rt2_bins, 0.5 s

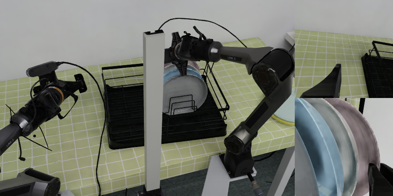R 341 -200 212, 75 -12 -66, 66 2 75, 7. L 264 184 237, 86 -25 -45, -14 -96 26, 100. Camera -600 168 957, 70 -20 -68, -27 -96 0

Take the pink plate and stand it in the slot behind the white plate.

0 129 128 123 130 149 128 243 128 128 128 128 128 128 0
